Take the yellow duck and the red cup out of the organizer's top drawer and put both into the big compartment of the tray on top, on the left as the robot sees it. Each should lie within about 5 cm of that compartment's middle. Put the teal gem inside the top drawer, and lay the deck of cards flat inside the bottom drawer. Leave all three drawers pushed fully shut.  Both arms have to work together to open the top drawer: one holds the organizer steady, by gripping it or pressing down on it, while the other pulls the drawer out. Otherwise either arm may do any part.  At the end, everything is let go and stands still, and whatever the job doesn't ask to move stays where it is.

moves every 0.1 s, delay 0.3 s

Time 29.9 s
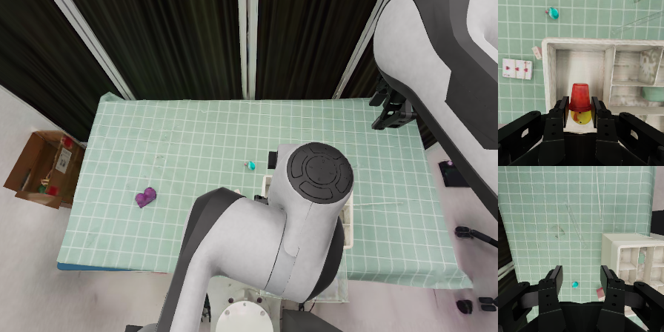C568 R562614323500600500491500400046e560548203 L519652284501599512600500492027e469561171

L500507500
L500507500
L500507501
L500508501
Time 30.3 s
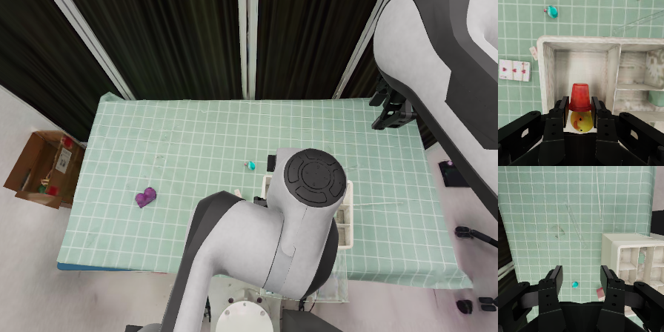C568 R562614323500600500491500400046e560548203 L519655284501599512600500492027e470560172

L500505501
hold
hold
hold
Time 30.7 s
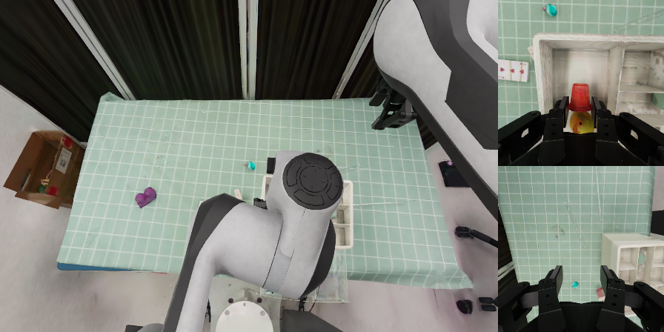C568 R562614323500600500491500400046e560548203 L519658284501599512600500492027e470560173

hold
L499499500500500500514
L499499500500500500510
L500499500500500500510
hold
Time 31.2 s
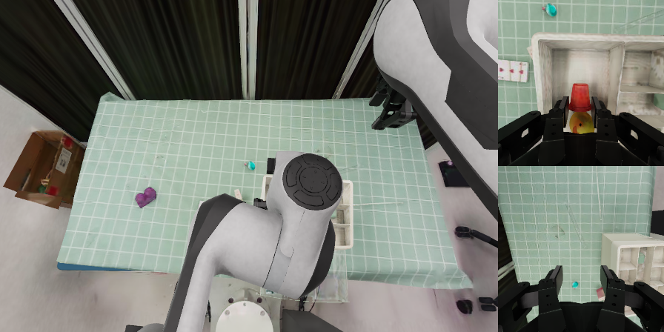C568 R562614323500600500491500400046e560548203 L519658284501599512600500492027e470560173

L500488499
L500478499
L499474501500503500500
L498479503499505501500
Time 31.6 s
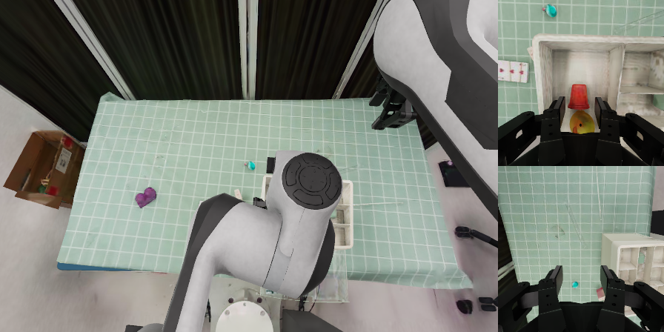C568 R562614323500600500491500400046e560548203 L519657285501599512600500492037e470560173

L495486512499510501500
L495486520498515501500
L494490529498516500500
L493493534498516500500
